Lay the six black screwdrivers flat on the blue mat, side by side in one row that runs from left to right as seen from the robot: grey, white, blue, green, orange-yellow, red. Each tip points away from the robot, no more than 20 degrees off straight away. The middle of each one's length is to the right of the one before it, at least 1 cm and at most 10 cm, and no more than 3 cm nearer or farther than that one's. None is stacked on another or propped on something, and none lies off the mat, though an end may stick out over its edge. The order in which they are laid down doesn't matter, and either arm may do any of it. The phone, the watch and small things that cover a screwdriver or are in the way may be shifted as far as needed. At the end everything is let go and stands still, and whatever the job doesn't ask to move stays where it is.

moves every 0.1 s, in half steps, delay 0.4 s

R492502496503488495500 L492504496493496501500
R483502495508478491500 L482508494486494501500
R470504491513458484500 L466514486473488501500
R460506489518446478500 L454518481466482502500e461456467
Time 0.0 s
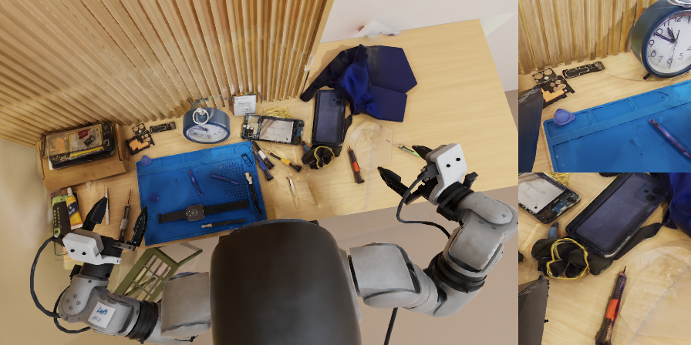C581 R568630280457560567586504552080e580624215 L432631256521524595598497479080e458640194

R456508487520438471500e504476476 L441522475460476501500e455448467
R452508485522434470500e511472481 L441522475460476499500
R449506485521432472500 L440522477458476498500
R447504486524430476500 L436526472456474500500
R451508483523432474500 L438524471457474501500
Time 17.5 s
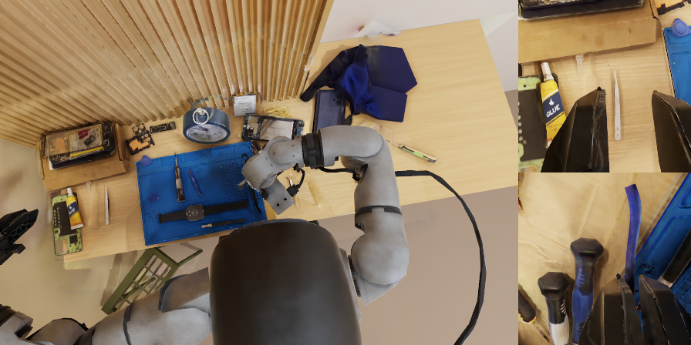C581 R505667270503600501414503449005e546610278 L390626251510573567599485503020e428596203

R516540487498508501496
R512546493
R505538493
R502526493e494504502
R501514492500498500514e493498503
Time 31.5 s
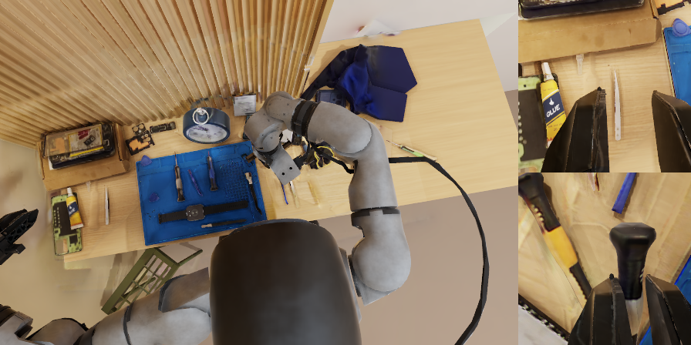C581 R507664282514597482419501441012e535601280 L390626251510574567599485503020e428596203

R473500496504510505490
R446500490506518508490
R402500481510528515490
R373500474510536522490
R358496474511542527490
R353494474511544527490
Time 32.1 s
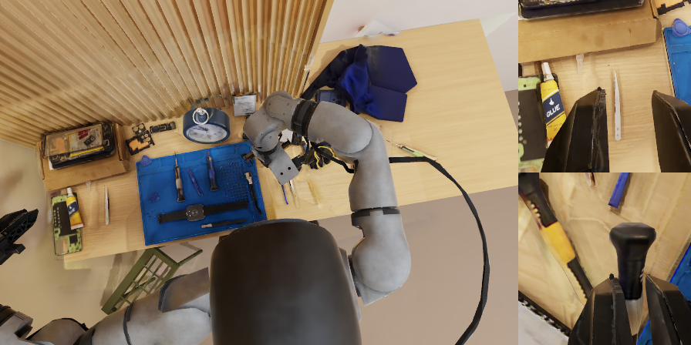C581 R504664282512598484416502446012e533602280 L390626251510574567599485503020e428596203

R359494478511544527490
R368494483510544525490e436528462
R404508493508534519490e450530463
R432522498507522515490
R465536508505512509490
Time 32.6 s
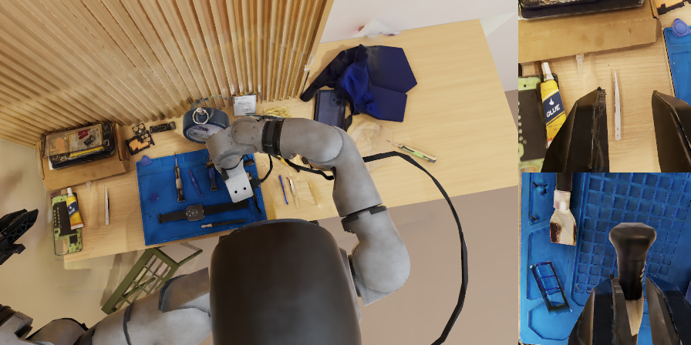C581 R476665275495600492405492469012e522604276 L390626251510574567599485503020e428596203

R480544504502506506490
R495536504
R500526503
R499514498500498500514
R501510494500498500506
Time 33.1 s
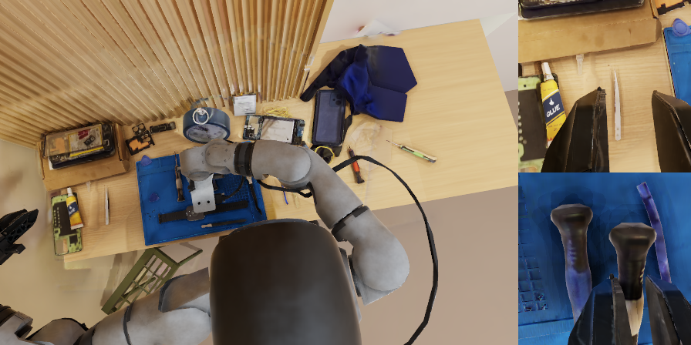C581 R461670273483599497403483485012e513609269 L390626251510574567599485503020e428596203

R501506494
R501506494
R502506496
R500506497
R499504496
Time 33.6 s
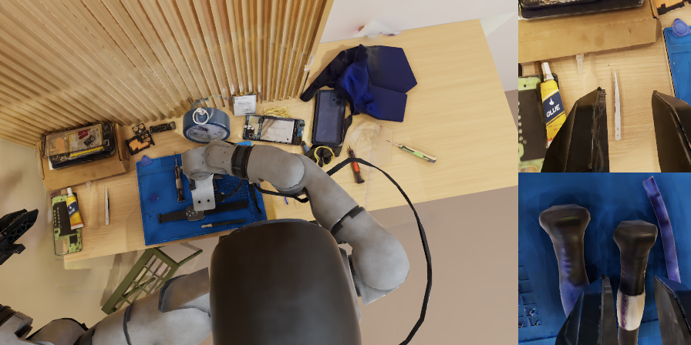C581 R461672273483599497403483485018e511611267 L390626251510574567599485503020e428596203

hold
hold
hold
hold
hold
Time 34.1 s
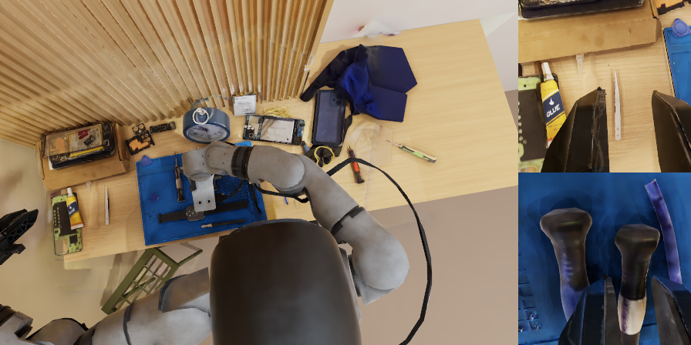C581 R461673274484599498403483485018e512611268 L390626251510574567599485503020e428596203

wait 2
R506474501
R511446501
R551438505500498497500
R579444503499496498500
R619460501499492496500
R638468499499488496500
R649472500501488494500
R652476503502486493500e641482496
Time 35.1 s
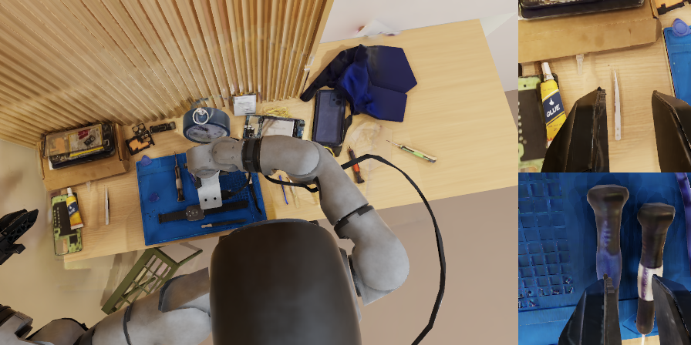C581 R471666277487599501402487484018e523607274 L390626251510574567599485503020e428596203

R655480504504484492500e638480476
R650476510506484495500
R646472518507482497500
R648476517506482495500
R650482520505480496500
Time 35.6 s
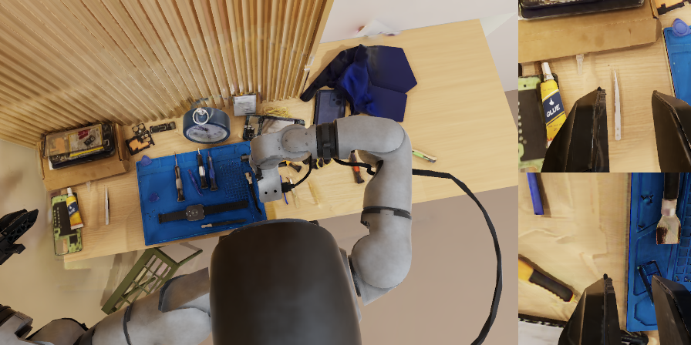C581 R508662279495600499402495480018e553601278 L390626251510574567599485503020e428596203

R653488520502480496500
R658494527500476497500e548484438
R663496530500474497500e535494448
R668494539502474496500
R674488550505476493500
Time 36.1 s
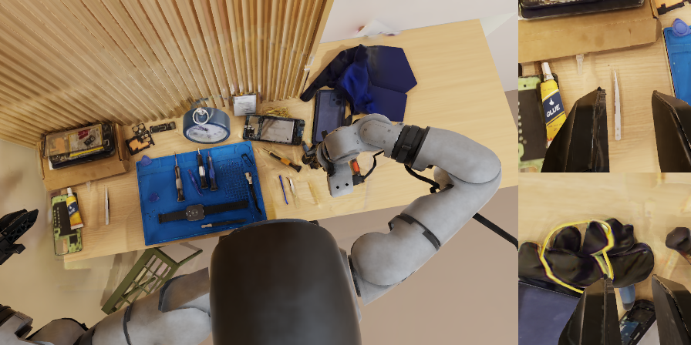C581 R543658283499600502404500470018e576593265 L390626251510574567599485503020e428596203

R680494548504476492500
R685498541504476492500
R666514505497456490510
R653530469491438486510
R624532459491430489506
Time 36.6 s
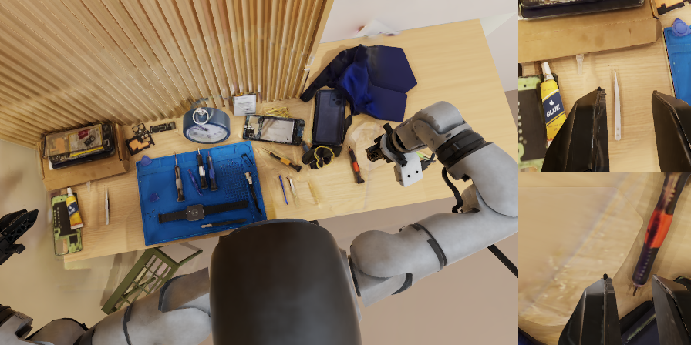C581 R576659291496600501412497452018e581591257 L390626251510574567599485503020e428596203

R602522474498428491500
R575510488502442493500
R555498502506454495500
R535490508506476495500
R520486515507490497500
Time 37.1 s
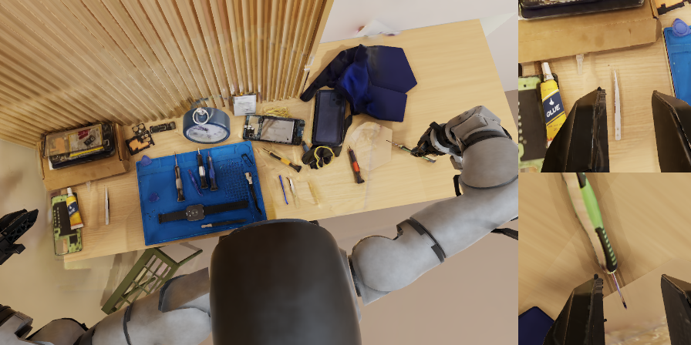C581 R602664291498600499440498420027e579590261 L390626251510574567599485503020e428596203

R510486515507500499500
R513488510506502498500
R515490506505502496500
R514490504505502496500
R513492503
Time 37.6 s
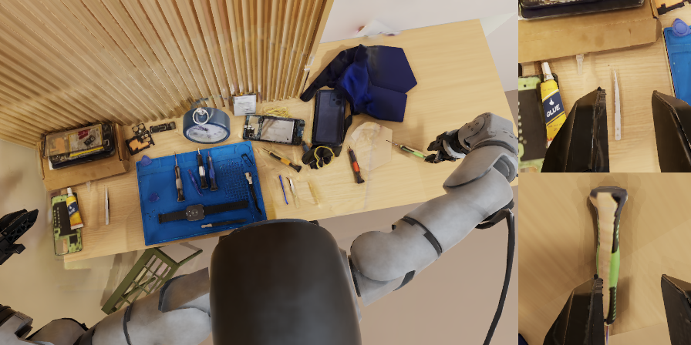C581 R607665290499600498459498409027e579597261 L390626251510574567599485503020e428596203

R508496501
R507496499
hold
hold
hold
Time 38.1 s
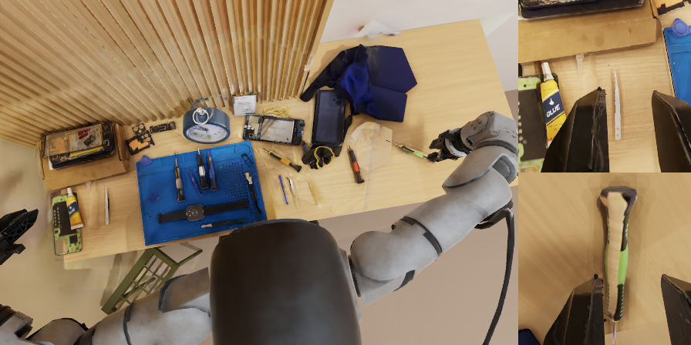C581 R609664291500600500459500409027e580598261 L390626251510574567599485503020e428596203

hold
R496508508500504500500
R491518515500508500500
R491530515500508500500
R492536509
R498532507
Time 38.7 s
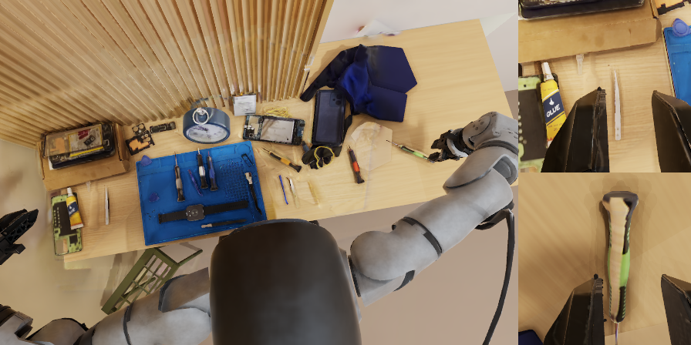C581 R609665290500600500458500409027e579599261 L390626251510574567599485503020e428596203

R499524508
R499516511
R498510510
R498504507503500500473
R498500504503500500473
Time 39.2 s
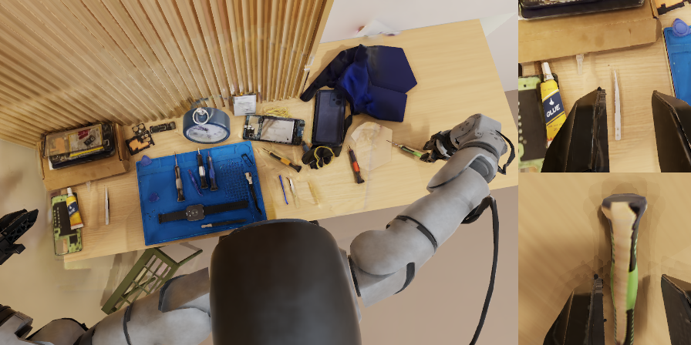C581 R608672291501600498455499411027e578606262 L390626251510574567599485503020e428596203

R498500501500500500487
R497500500498500501488
R502500499500500500488
hold
R499496498
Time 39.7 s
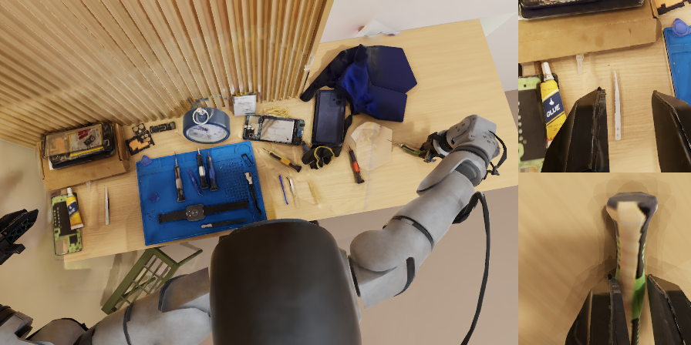C581 R607674293500600500455500411014e577611261 L390626251510574567599485503020e428596203

R498490501
R499472498
R505456493
R505458481492500496490
R502470477490500498490
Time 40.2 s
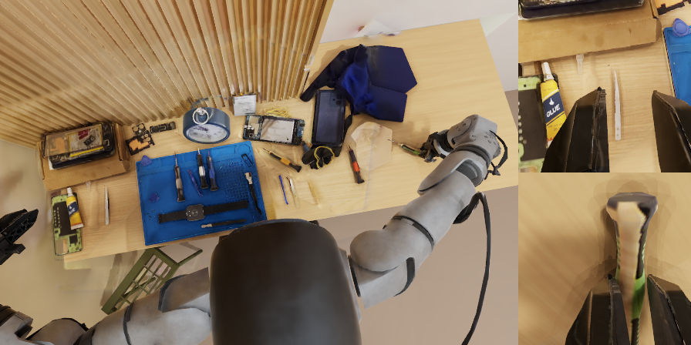C581 R607673294498600502455501411013e577608262 L390626251510574567599485503020e428596203

R505486481490500498490
R507498484493500498490
R506504488495498497490
R502502493
R502502493
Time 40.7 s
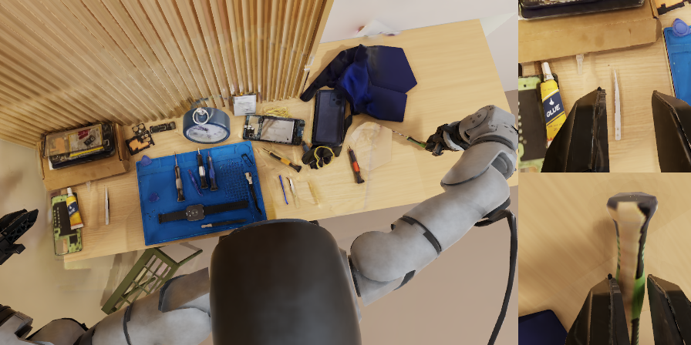C581 R607663294499600503454502411013e579597262 L390626251510574567599485503020e428596203

R506500495
R505500496
hold
hold
hold
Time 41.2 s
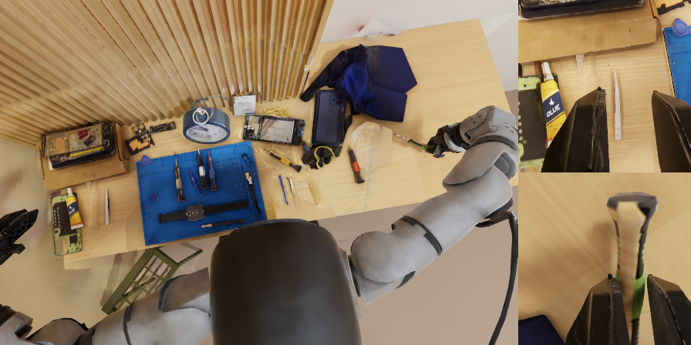C581 R607663293499600501455501411013e579596262 L390626251510574567599485503020e428596203

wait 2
R485496497500518500490
R469492497500534500490
R447490489497558503490
R437494476493570501490
R416494473493572501490
R398496466491568502490
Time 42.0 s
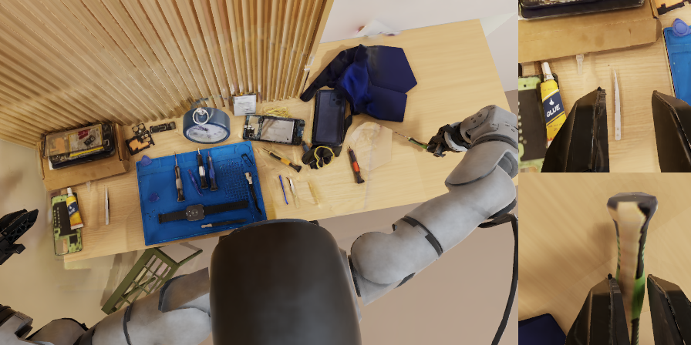C581 R605661295499600504447503415013e579593261 L390626251510574567599485503020e428596203

R368500460490550503490
R336498466494534505490
R316496466497522505490e495498507
R312492464497520505490e488506520
R305490472499518508490
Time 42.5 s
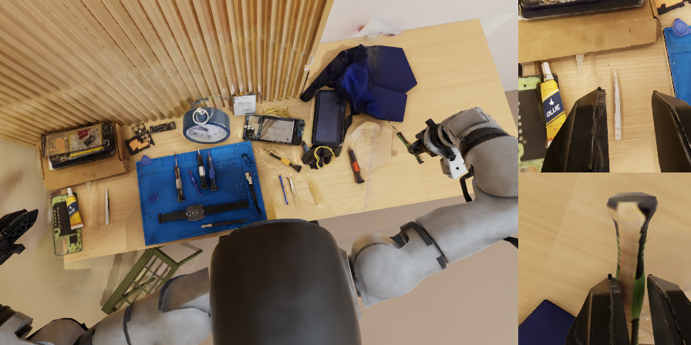C581 R589659290503600502412504452013e578583259 L390626251510574567599485503020e428596203

R302488478502520509490
R309494474500520510490
R320496471499516511490
R327500473499512511490
R328502475499512511490e407546560
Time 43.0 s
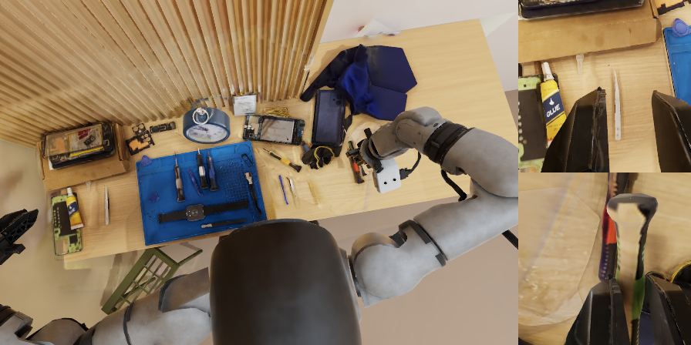C581 R553660283504600501405504468013e573583264 L390626251510574567599485503020e428596203

R327502477499512511490e398554549
R324498480500512513490
R324494486503510513490
R328496482500512513490
R342496483499512514490
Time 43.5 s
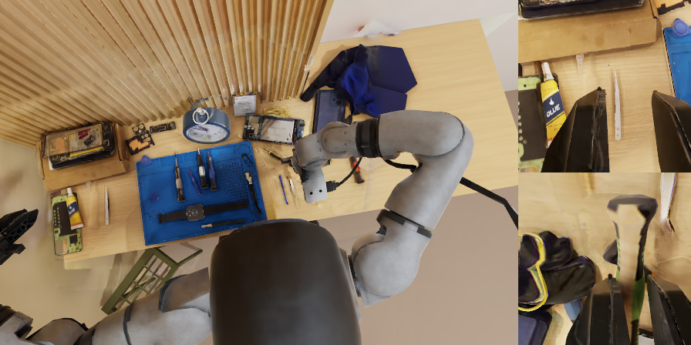C581 R518663277502600498403502477013e553589277 L390626251510574567599485503020e428596203

R355494486497512513490e400544475
R392504487496508511490e427542474
R419514489498504510490
R452522495499500508490
R467530491499498508490
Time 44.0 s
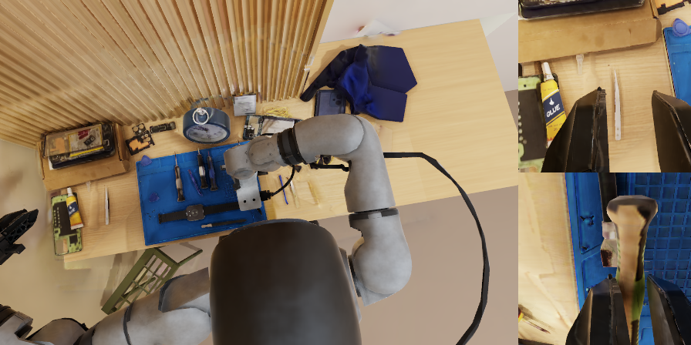C581 R485666275499600501401499484013e529599279 L390626251510574567599485503020e428596203

R480522491498498507490
R484512490499496506490
R484502487497496505514
R483502485498496507507
R485500484497498505500
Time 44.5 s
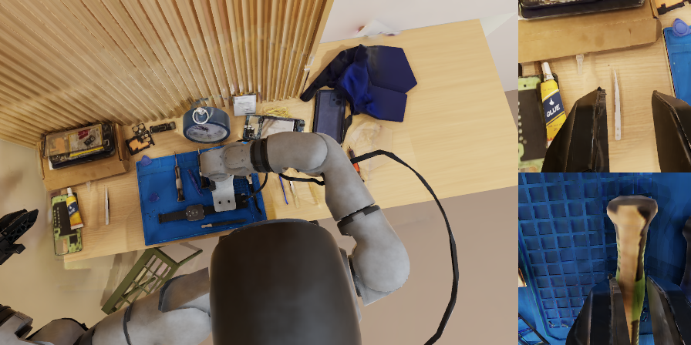C581 R476673274497600500401497487013e520606275 L390626251510574567599485503020e428596203

R486494483497496505500
R486494483497496505500
R485494481497496505500
R485494484497496505500
R485494484497496505500
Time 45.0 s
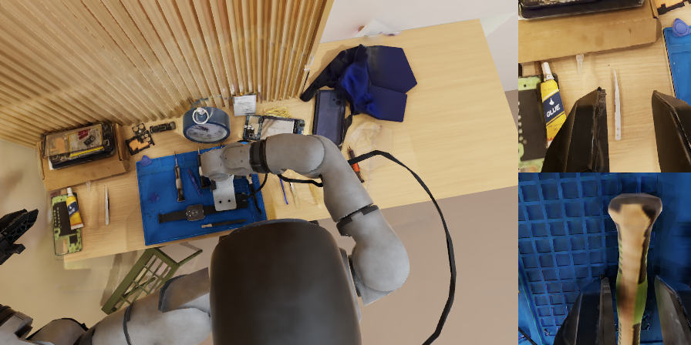C581 R476674275497600501401497487021e520607275 L390626251510574567599485503020e428596203

R485494481497496505500
R485494481497496505500
R486494483497496505500
R485494484497496505500
R485494484497496505500
R485494484497496505500
R486468483497496505500
R489444483497496505500
R518438488495478504500
R540444489492460506500
R575464494494438505500
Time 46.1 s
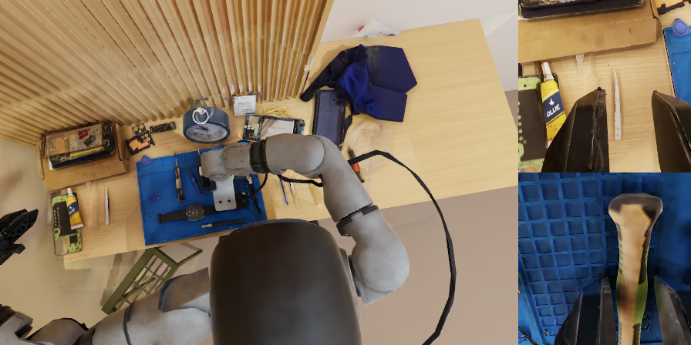C581 R477674275497600501401497487020e522606276 L390626251510574567599485503020e428596203

R589478495495422504500
R605490500497414503500
R609492502498410501500e583484505
R603492504498416501500e577492497
R589490502498422501500
